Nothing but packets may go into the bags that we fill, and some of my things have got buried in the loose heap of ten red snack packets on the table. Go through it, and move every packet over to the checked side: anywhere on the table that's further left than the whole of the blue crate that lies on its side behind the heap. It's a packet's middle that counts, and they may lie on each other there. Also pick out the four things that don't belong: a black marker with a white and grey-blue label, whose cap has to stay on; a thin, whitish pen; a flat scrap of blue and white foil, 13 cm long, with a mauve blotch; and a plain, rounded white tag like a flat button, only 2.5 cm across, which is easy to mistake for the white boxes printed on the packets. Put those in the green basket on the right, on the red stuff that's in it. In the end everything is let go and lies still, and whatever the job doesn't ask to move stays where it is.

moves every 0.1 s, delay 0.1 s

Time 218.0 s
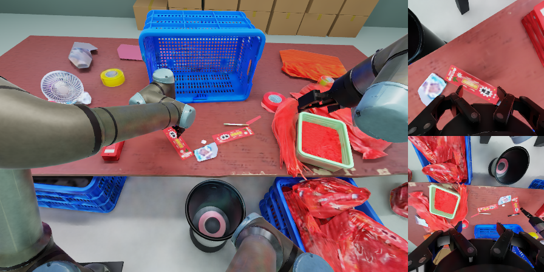C549 R581588354496587549400500493088 L469675402499600500415499553088

L574502511499517500500
L574503511499517500500
L573503511500517501500
L574503511500518501500
L573502511500517501500
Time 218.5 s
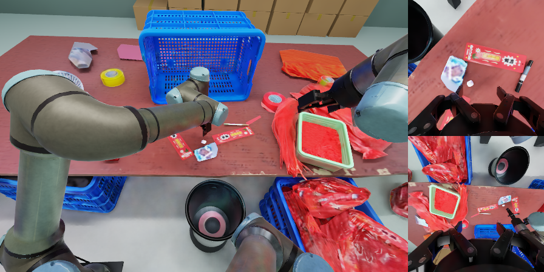C549 R581588354496587549400500493088 L502676409499600500433499574088

L574503511500517500500
L574504511500517500500
L574505511500518500500
L565509510499515500500
L557513508500513500500
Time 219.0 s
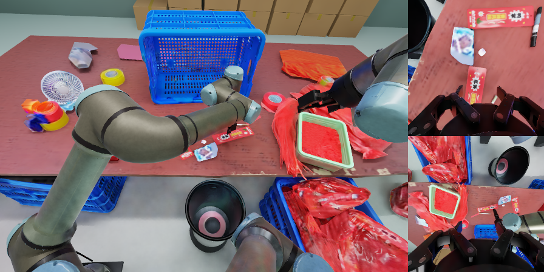C549 R581588354496587549400500493088 L538677416499600500457499590088

L535516504500508500500
L520515502500505501500
L505510500
L503504500
hold
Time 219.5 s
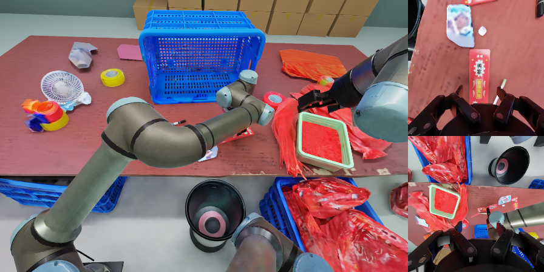C549 R581588354496587549400500493088 L547682418498600500464500593088

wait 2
L501506501
L502511502
L502522502
L501528502
L500526501
L499521500
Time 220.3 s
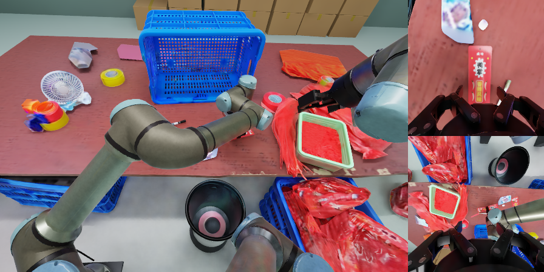C549 R581588354496587549400500493088 L548690419498600500464499593088

L499511500
L499507500
L500502500500500499464
L500502500500500499464
L500501500500500500467
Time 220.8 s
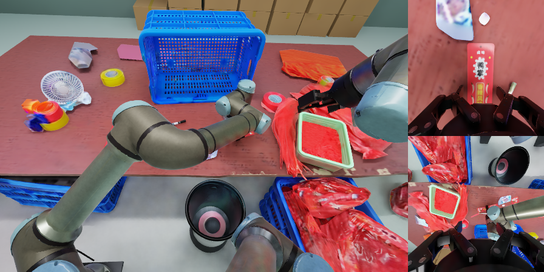C549 R581588354496587549400500493088 L548694418499600500464500593077

L499498501500500500484
L499495501500500500482
L499492500500500500483
L500478501500500500460
L501468501500500500460
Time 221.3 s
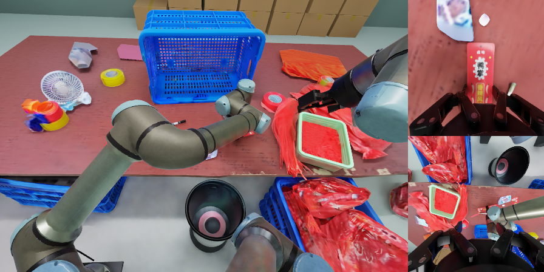C549 R581588354496587549400500493088 L547692418498600500464500593066

L501470500500500499460
L501478500
L500489500
L500494500
L500497500
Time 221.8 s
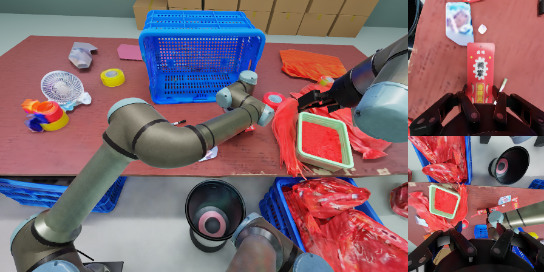C549 R581588354496587549400500493088 L548683418499600500464500593066

L500498500
hold
hold
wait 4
L496494500500499500490
L493489500
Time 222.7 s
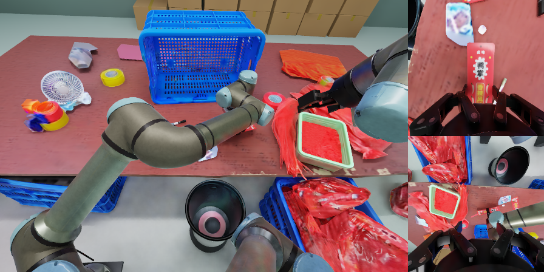C549 R581588354496587549400500493088 L548682418499600500464500593066

L474485498500494500490
L459486497500490501490
L438488495500485500490
L431490496501484500490
L424495494500482500490
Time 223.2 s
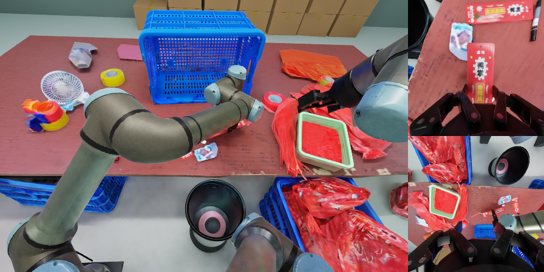C549 R581588354496587549400500493088 L531677417499600500452500588065

L425495495500482500490
L425496495500482500490
L425495495501483500490
L425495494501483500490
L424495494500482500490
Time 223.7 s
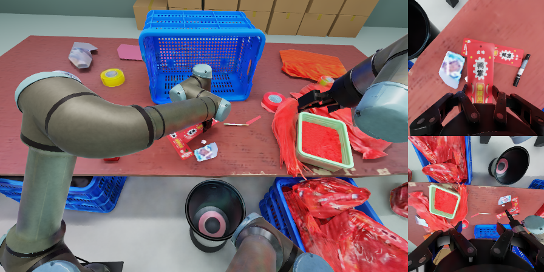C549 R581588354496587549400500493088 L497675413499600500430499572065

L425495495500482500490
L425496495500482500490
L425496495501483500490
L424496494500483500490
L425496495500483500490
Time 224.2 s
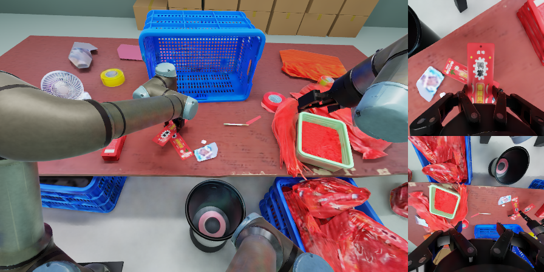C549 R581588354496587549400500493088 L463673409499600500413499550065

L424496495500482500490
L425496495501482500490
L425496494500482500490
L425496494500483500490
L425496494500482500490
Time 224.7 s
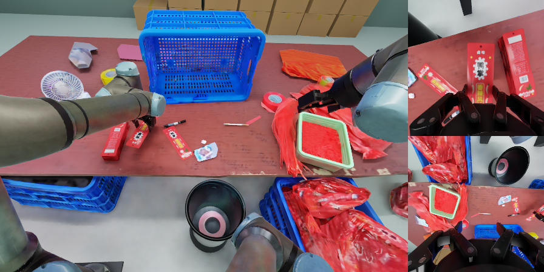C549 R581588354496587549400500493088 L429671405499600500403499524065

L425499494500483501490
L427503495500483501490
L443513496500487500490
L458522497500490500490
L481524498500495500490
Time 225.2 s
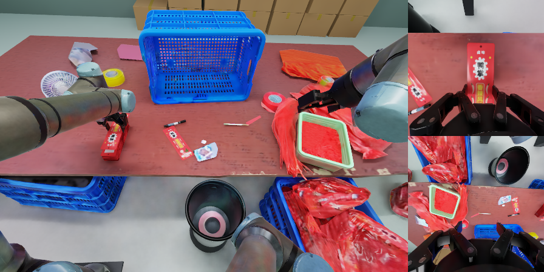C549 R581588354496587549400500493088 L399672401499600500400499500065

L492521499
L500513500500500500523
L500509500500500500523
L500504500500500500523
L500503499499500500514
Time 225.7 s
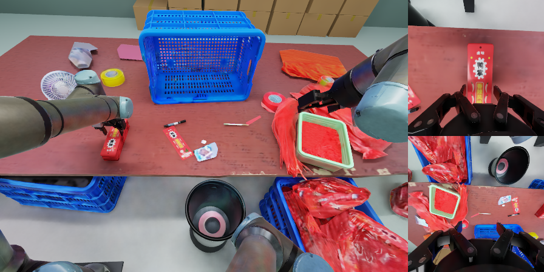C549 R581588354496587549400500493088 L395678401499600501400499497080

hold
hold
hold
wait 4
L502493500
L504487500
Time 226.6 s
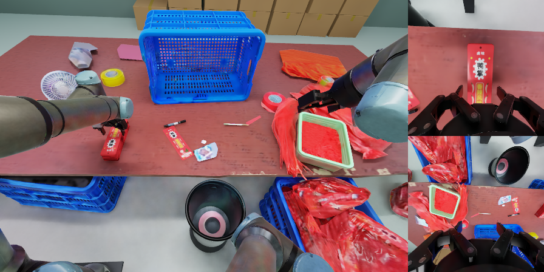C549 R581588354496587549400500493088 L396679401499600500400499497088

L522480500500496500500
L539478501501492500500
L561485500501488500500
L570494500501486499500
L577503499500485499500
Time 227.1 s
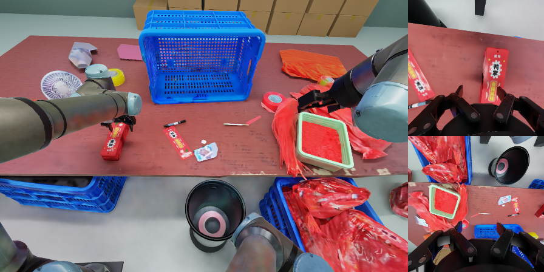C549 R581588354496587549400500493088 L410672401499600500401499486088

L577505500500485499500
L577507500500485500500
L577506500500485500500
L577507499500485500500
L577508499500485499500
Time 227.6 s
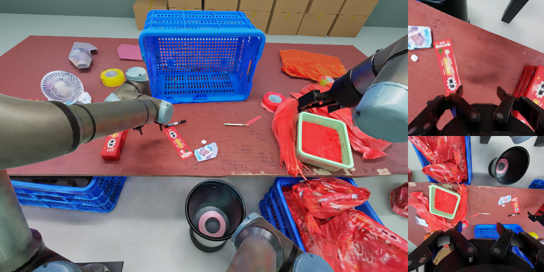C549 R581588354496587549400500493088 L445675403500600500407500463088

L569512499500487499500
L561515500500488499500
L538517500499493500500
L523516500500496500500
L507510500
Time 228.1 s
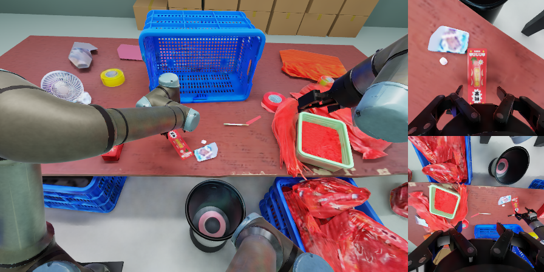C549 R581588354496587549400500493088 L471681404500600499415500447088

L504504500
hold
hold
L500506500
L500512500
L500522500
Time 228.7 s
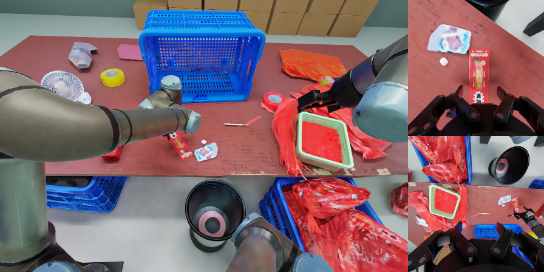C549 R581588354496587549400500493088 L472683404500600500416500446088

L500527500
L500526500
L500520500
L500510500
L500505500
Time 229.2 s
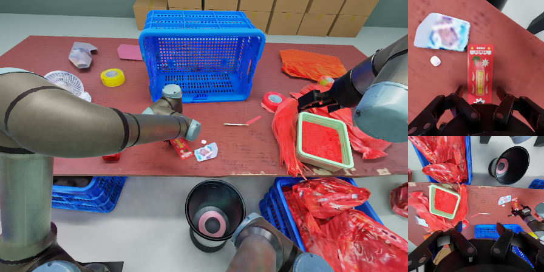C549 R581588354496587549400500493088 L472693404500600500416500446088

L500501500500500500465
L500501500500500500465
L500500500500500500467
L500500500500500500484
L500495500500500500483
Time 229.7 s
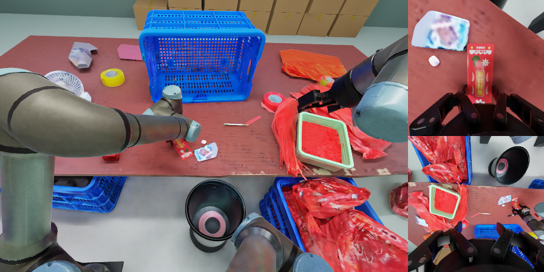C549 R581588354496587549400500493088 L472694404500600500416500446065

L500490500500500500483
L500478500500500500460
L501468500500500500460
L501470500500500500460
L501478500
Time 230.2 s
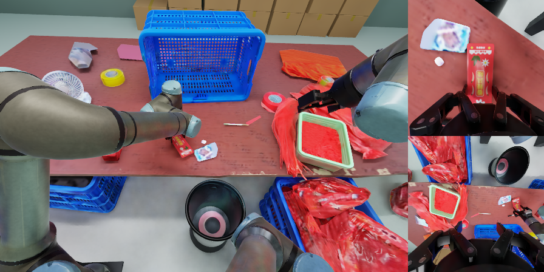C549 R581588354496587549400500493088 L472687404500600499416500446065

L501489501
L501493501
L501497501
L501498500
L501498500
hold
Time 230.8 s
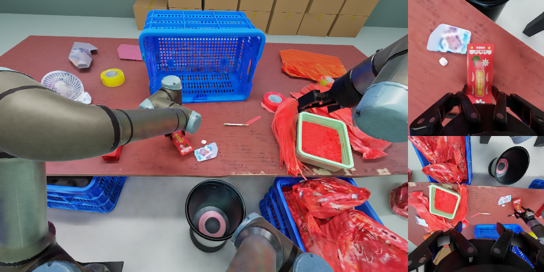C549 R581588354496587549400500493088 L472683404500600499416500446065

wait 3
L497495500
L494490500500501500490
L478484500500504500490
L464482501500507500490
L445484500500511500490
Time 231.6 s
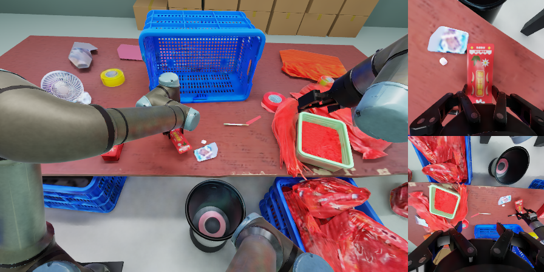C549 R581588354496587549400500493088 L468679404500600499414500449065

L436487500500513501490
L429489500500514501490
L428489500500514501490
L428490500500514501490
L428491499500514501490
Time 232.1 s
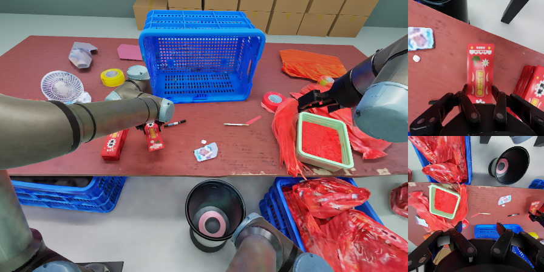C549 R581588354496587549400500493088 L439673402499600500405499468065

L428491500500513501490
L428491499500513500490
L430495500500513501490
L432499500500514501490
L449510500499510501490
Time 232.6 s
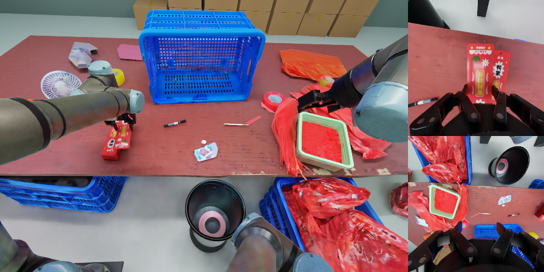C549 R581588354496587549400500493088 L407669401498600500401498488065

L463519500499507500490
L484522500
L492519499
L499512499500500500523
L500509499500500500523
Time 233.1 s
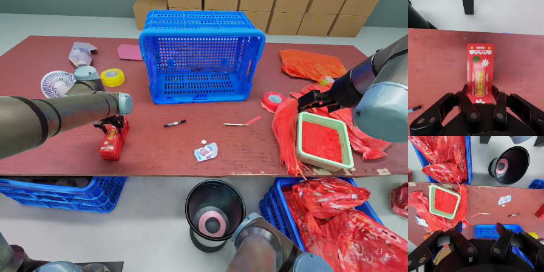C549 R581588354496587549400500493088 L395675401497600500400497497065

L500505500500500500523
L500503500500500500515
L500502500
hold
hold
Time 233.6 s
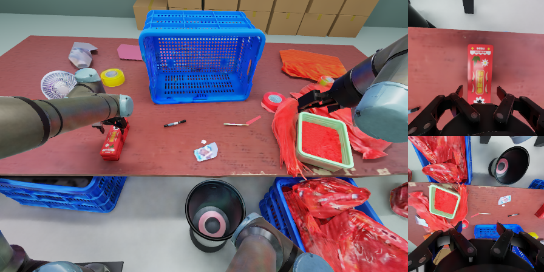C549 R581588354496587549400500493088 L395676401497600500400497497088

hold
R494504505499502501500 L499494499
R488509509498503502500 L499487499
R478517517497506503500 L496467495500501499500
R472521521496508504500 L494453493502502499500
R461529529495511505494 L484440481504506497500
R455533534494513506494 L477439471506508496500
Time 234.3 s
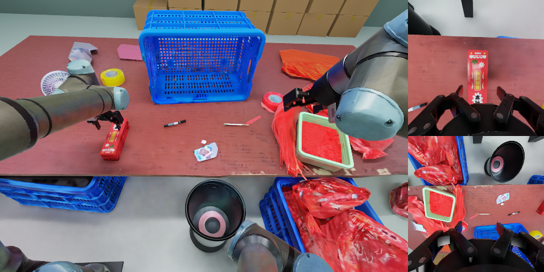C549 R572594360497589546400496501088 L394665398498600501400498499088

R449538538493514507491 L467445458508512495500
R449538539493515507500 L463454452509513495500
R449537539493515506494 L459461448511514494500
R449536539493515505500 L459462447511514494500
R449536538493515505495 L459463447512514495500
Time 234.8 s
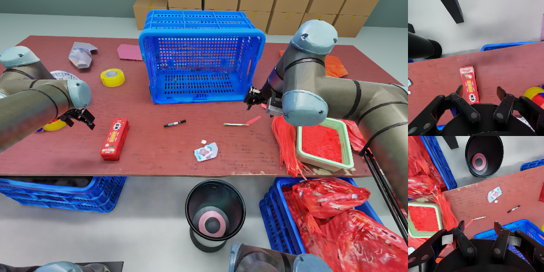C549 R549610376497593537404488524077 L380643378507599514402505518088

R449536538494515505500 L459463447512515496500
R449536539494515505494 L462467451511513496500
R449536539493515505500 L466470456510511497500
R449537539493515504493 L477479469507507498500
R449537539493516504500 L484485479505505499500
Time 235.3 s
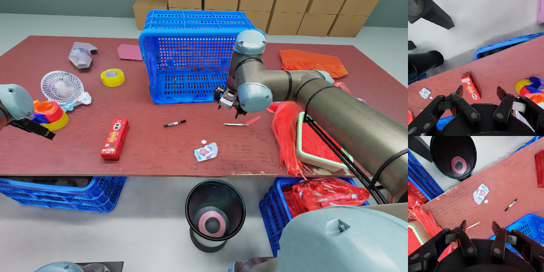C549 R525627392498596527413485547070 L364628356517594528408505538088

R449537539493516503494 L494494491502503499500
R449536539493516503500 L497496496
R449537538493515502494
R449538538493516502500
R449538538494516502494
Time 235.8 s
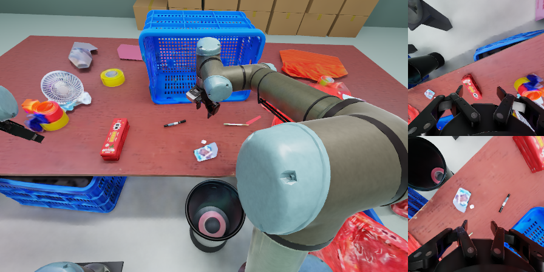C549 R502643409499599516428488569062 L361626353519593530409505541088

R449537538494516502500
R449537538494516502494
R448538538493516501500
R450541537493516501495
R451544535493515500500
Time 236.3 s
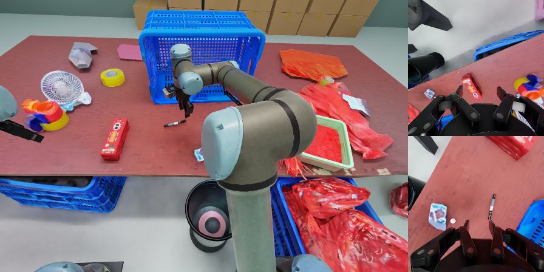C549 R478660425500600507448494585054 L361626352519593530409505541088

R462546528495512500500
R470545521496509500500
R485536510498504500500
R492526505
R499512500
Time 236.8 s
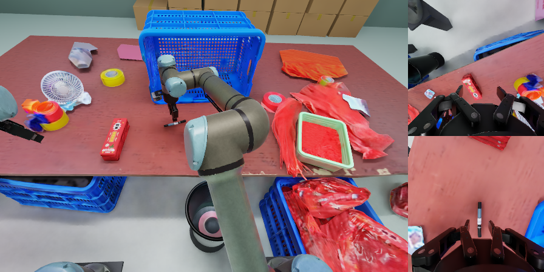C549 R464678435500600500462500592052 L361626352519593530409505541088

R500507500
hold
hold
hold
R499506501
R499512501
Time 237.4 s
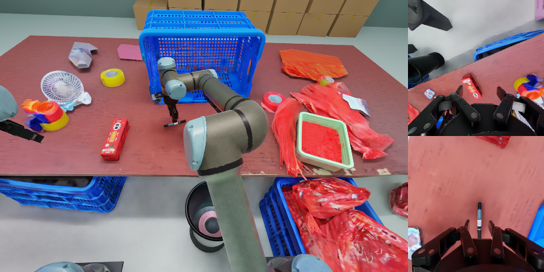C549 R464680435500600500461500592052 L361626352519593530409505541088

R498521501
R499526501
R499525500
R500520500
R500510500
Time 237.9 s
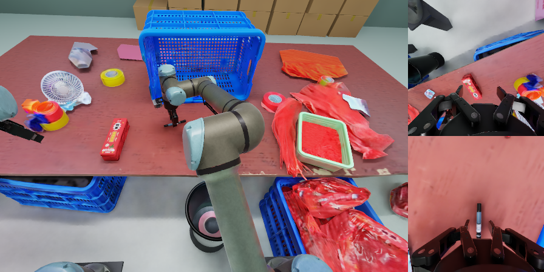C549 R463689435500600500461500592052 L361626352519593530409505541088

R500506500
R500501499500501501460
R500501500500501501460
R500501499500500501460
R500498501500500500466
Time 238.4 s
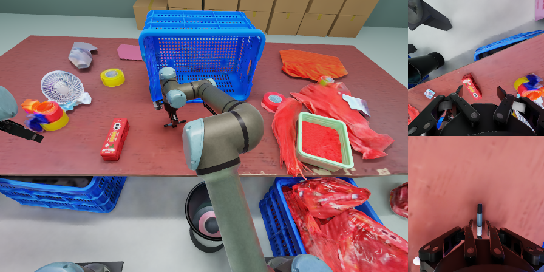C549 R463691435500600500462500592027 L361626352519593530409505541088

R501499500500500500481
R500499500500500500488
R500496500500500500488
R500490500500500500488
R500477500
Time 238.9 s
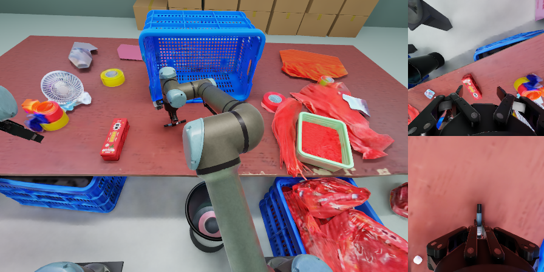C549 R463691435500600500462500592013 L361626352519593530409505541088

R500469500
R500470501
R500479501
R500489501
R500494501
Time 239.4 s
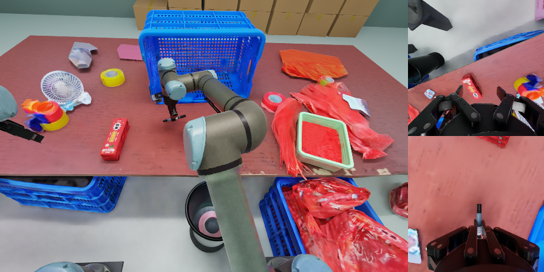C549 R463681435500600500462500592013 L361626352519593530409505541088

hold
hold
hold
hold
R507498497500497500490
R515497495500494500490
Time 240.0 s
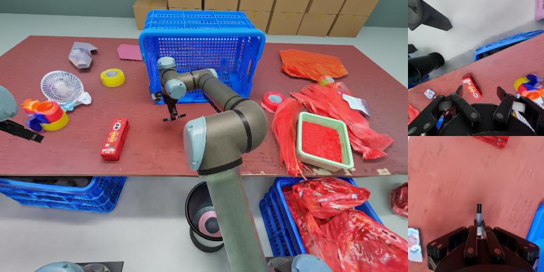C549 R463680435500600500461500592013 L361626352519593530409505541088

R531495490500489500490
R540494488500485500490
R555491483500480500490
R563489481500476500490
R570489478500475500490
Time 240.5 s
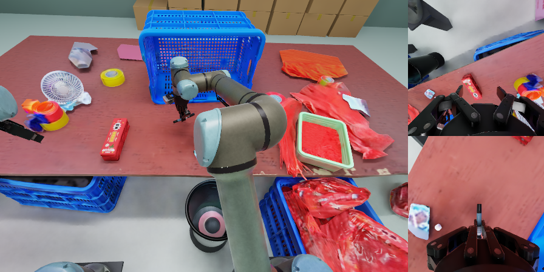C549 R480676431500600500443500582013 L361626352519593530409505541088

R570489478500474500490
R570488478500474500490
R570488478500474500490
R570488478500474500490
R570488478500474500490
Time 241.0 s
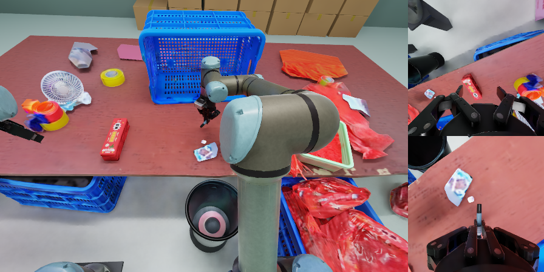C549 R515670422500600500413500549013 L361626352519593530409505541088

R570488478500474500490
R570488478500474500490
R570489478500474500490
R570488478500474500490
R570488477500474500490
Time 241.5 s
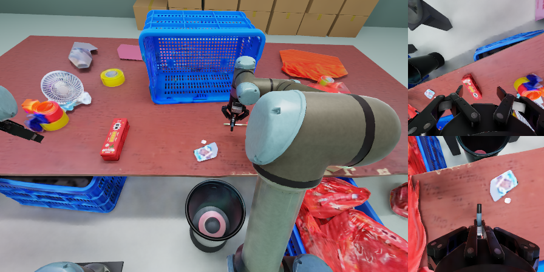C549 R544665414500600500401500514013 L361626352519593530409505541088

R570488478500474500490
R570489478500474500490
R570489477500474500490
R569490477500474500490
R569490477500474500490
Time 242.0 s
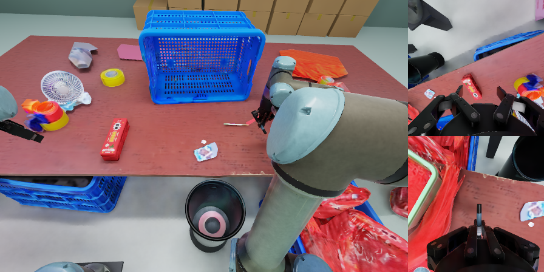C549 R580658405500600500405500470013 L361626352519593530409505541088

R570492477500474500490
R570493477500474500490
R570496477500474500490
R570498477499474500490
R570500477499474500490
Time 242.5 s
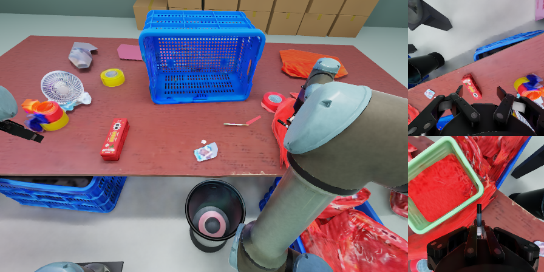C549 R609655397500600500422500438013 L361626352519593530409505541088

R570501477499474500490
R570505478500474501490
R570509478500474501490
R561526481500477501490
R552541484500480500490
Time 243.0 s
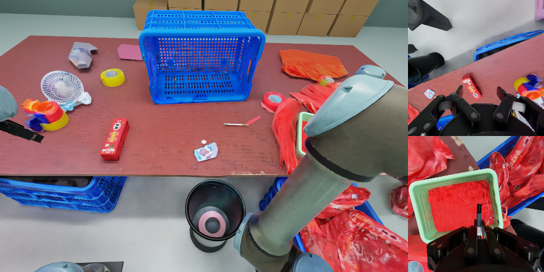C549 R644657388500600500456500410013 L361626352519593530409505541088

R531548491500488500490
R516546494500494500490
R503534498
R500526498
R499514500499500501520
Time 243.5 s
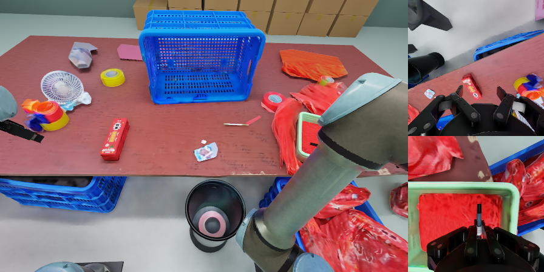C549 R652673385500600501466501406013 L361626352519593530409505541088

R499510499499500501520
R499504500499500500520
R499503500500500500510
R499503500
R499503500
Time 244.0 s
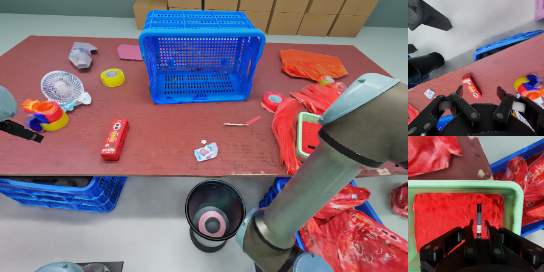C549 R652676385500600500466500406032 L361626352519593530409505541088

R499502499
hold
hold
hold
hold
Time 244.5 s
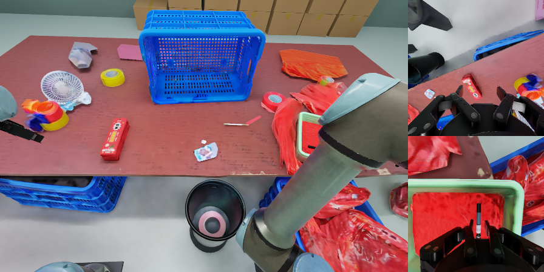C549 R652677385500600500466500406032 L361626352519593530409505541088

R500493501
R500487501
R496470503
R491458505500499500500
R474452516500497500500
R461456524500495500500
R445471533500494499500
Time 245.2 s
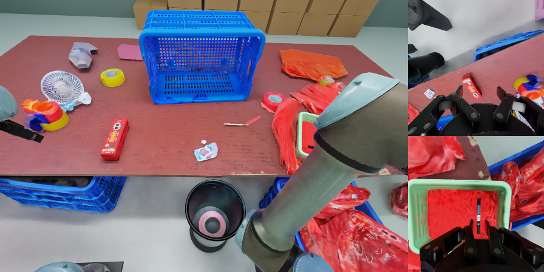C549 R646662388499600500468499405032 L361626352519593530409505541088

R441484534500494499500
R436497536500494500500
R438499537501494500500
R437504537500494500500
R437506537500494500500
